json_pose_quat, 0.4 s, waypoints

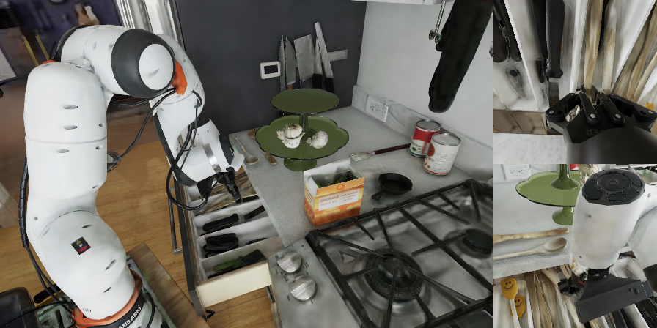R 482 179 -107, 21 -8 -98, 35 94 0, 21. Camera 44 -484 584, 50 66 -56, 75 -66 -11
{"arm": {"position": [0.482, 0.179, -0.107], "rotation": [0.109, 0.176, 0.978, -0.021], "gripper": 0.021}}

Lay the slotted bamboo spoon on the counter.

{"arm": {"position": [0.469, 0.186, -0.052], "rotation": [-0.030, 0.289, 0.957, 0.007], "gripper": 0.000}}
